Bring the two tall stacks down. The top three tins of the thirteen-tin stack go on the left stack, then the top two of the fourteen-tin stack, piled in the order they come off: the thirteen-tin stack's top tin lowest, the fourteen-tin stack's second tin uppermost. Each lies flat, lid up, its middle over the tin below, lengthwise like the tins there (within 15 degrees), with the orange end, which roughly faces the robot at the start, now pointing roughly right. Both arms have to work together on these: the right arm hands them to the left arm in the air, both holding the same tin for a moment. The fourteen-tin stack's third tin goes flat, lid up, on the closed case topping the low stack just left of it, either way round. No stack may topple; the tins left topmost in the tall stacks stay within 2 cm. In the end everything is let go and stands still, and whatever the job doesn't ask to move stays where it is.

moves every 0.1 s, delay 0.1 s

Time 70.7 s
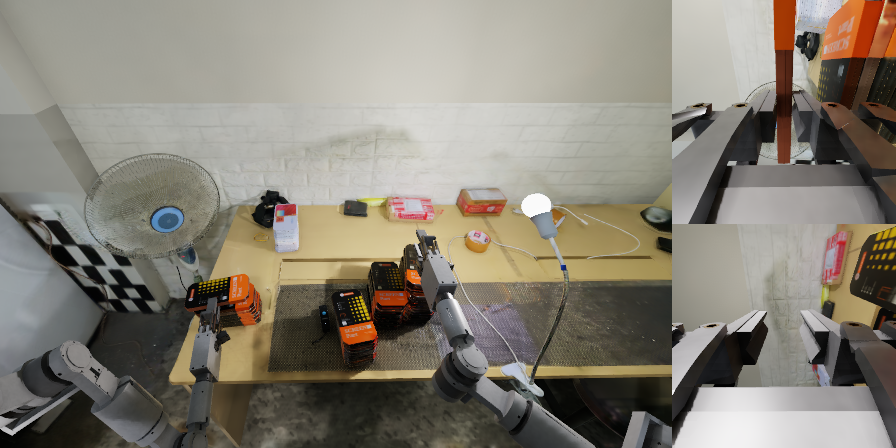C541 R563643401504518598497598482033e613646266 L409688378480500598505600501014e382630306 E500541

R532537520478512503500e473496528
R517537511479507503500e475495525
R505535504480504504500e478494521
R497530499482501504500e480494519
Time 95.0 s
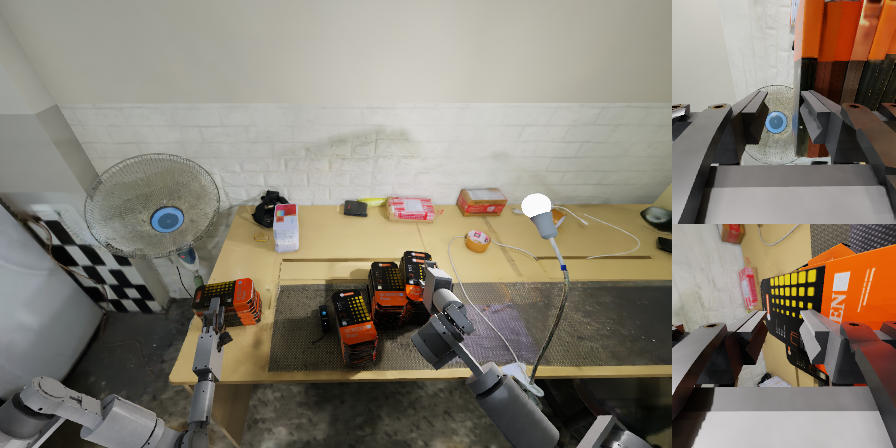C541 R567675392511561579489579440033e595645263 L409693381484499599504600501033e375635293 E500541

R494478462e504502481 L504477474
R494474457 L504473468
R494473456 L504473468
R496485474 L502484482
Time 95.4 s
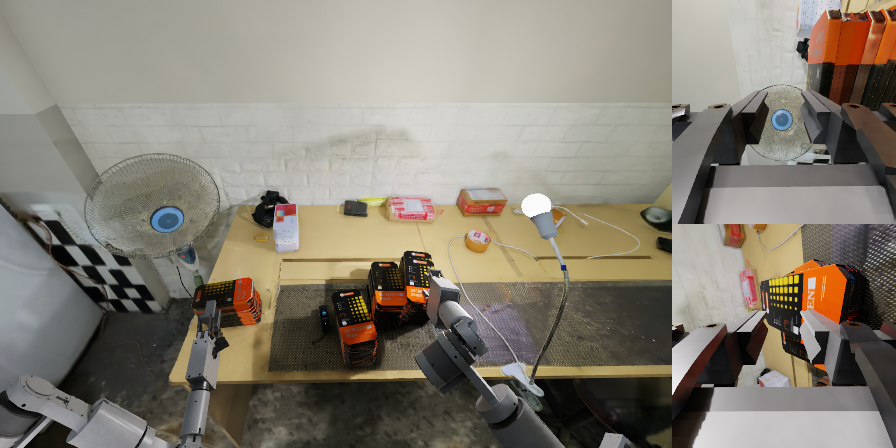C541 R564665375511561578489579440033e596646256 L411682369484499599504600501033e371634293 E500541

R499497493e505501501 L500496495
Re507501506
hold
hold
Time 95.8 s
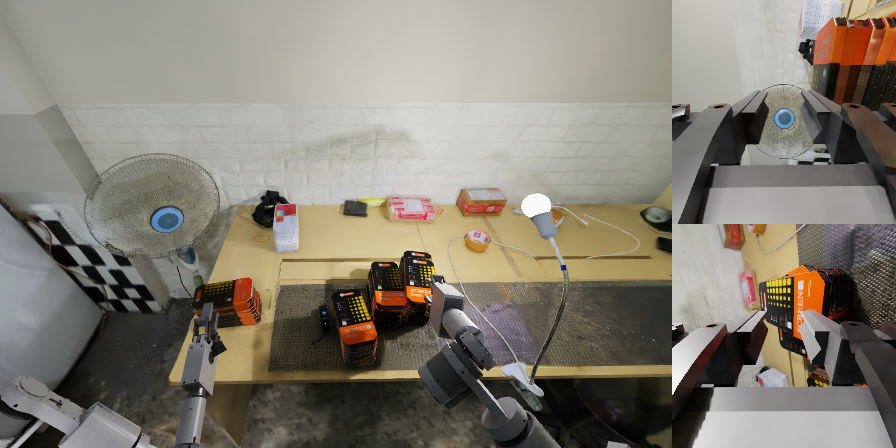C541 R564665373511562578489578439033e597646253 L411681368484499599505600501033e370634293 E500541

hold
R499505498506500499500 L502499500
R499509496511500498500 L504498500500501500500
R500513493512500496500 L504497501
R500511494513500496500e530501489 L504497501500502500500
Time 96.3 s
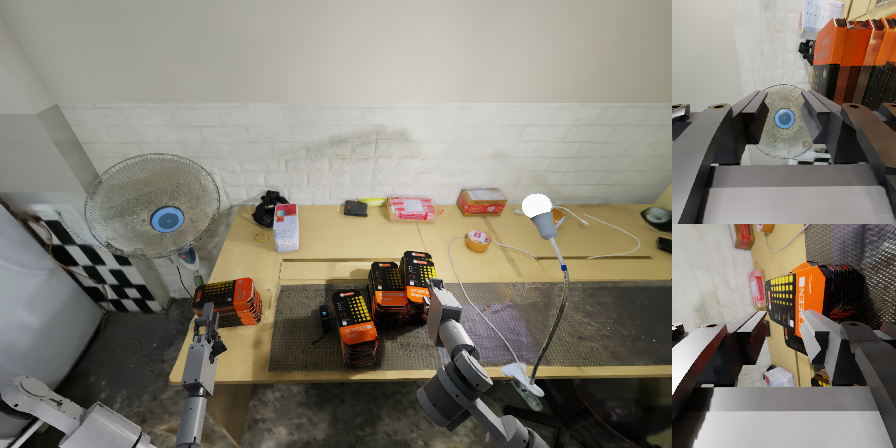C541 R563667372513551585489586450033e603646249 L412681368484500599504600501033e370634293 E500541

R499512494513500496500e529501495 L505497500
R501511495513500496500 L504497500500502500500
R500510495513499496500 L504497500
R499510495513499496500 L504497500500502500500
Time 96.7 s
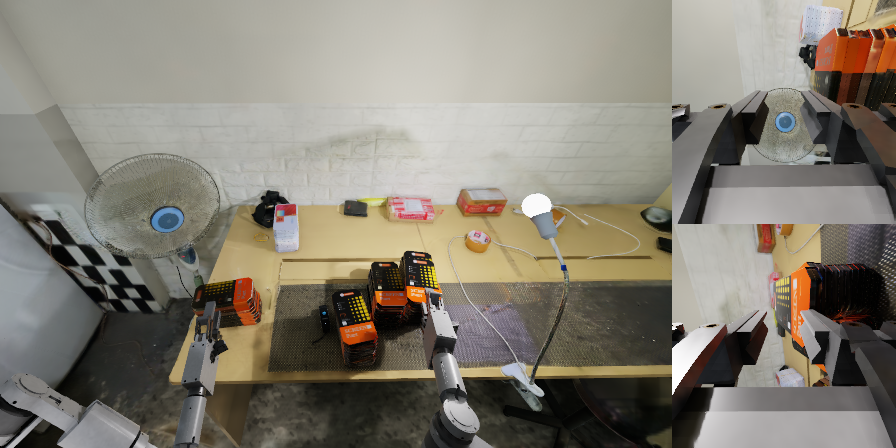C541 R563672370515533593491594468033e611646246 L414680368486499599504600501033e369633294 E500541

R499511495513500496500 L505497501500503500500
R499510495514500496500 L504497501
R499509496513500497500 L504497500500502500500
R499509497512500497500 L505497500
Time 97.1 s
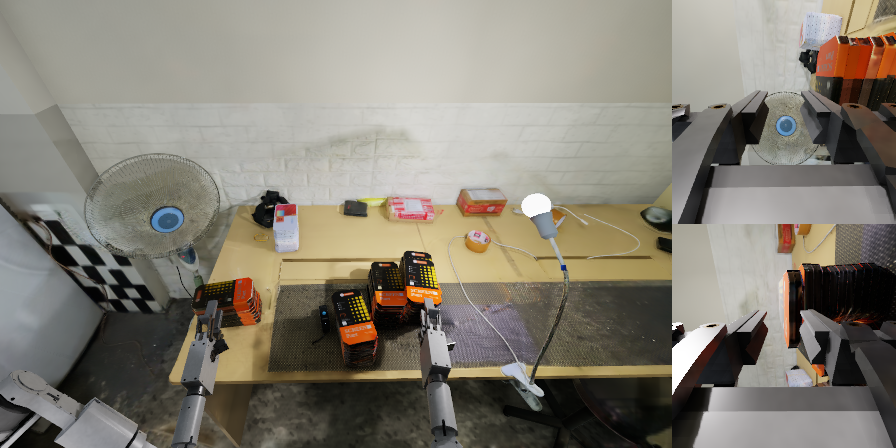C541 R563678367516514598495599486033e613646248 L416678368490499599505600501033e368633295 E500541

R500509502507500498500 L505498500500502501500
R500509506 L504498500
R502506510 L504497500500502500500
R502503512 L505497501
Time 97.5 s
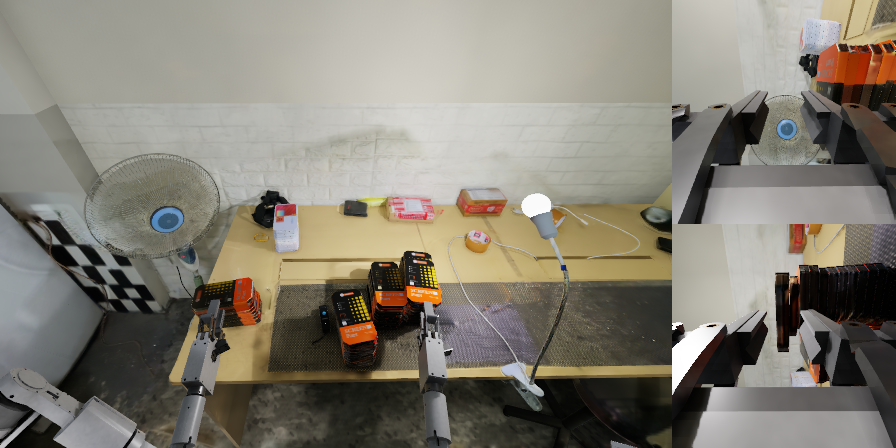C541 R564681369517508598497600492033e612647253 L418677368492499600504600501033e368632296 E500541

R502501513 L505497501500502500500
R503501513 L504497500
R503500510 L504497500500502500500
R502500508 L505497500
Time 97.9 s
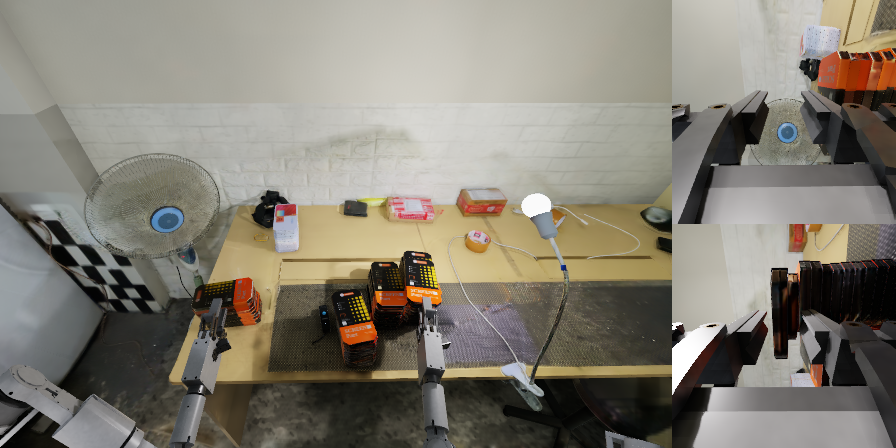C541 R564682373516508598497600492033e612647255 L419676368495500600504600501033e367631297 E500541

R500500504500500500467 L504497501500502500500
R500500501500500500467 L504497500
R500500500500500500478 L504497500501502500500
R501500500500500500486 L505497500
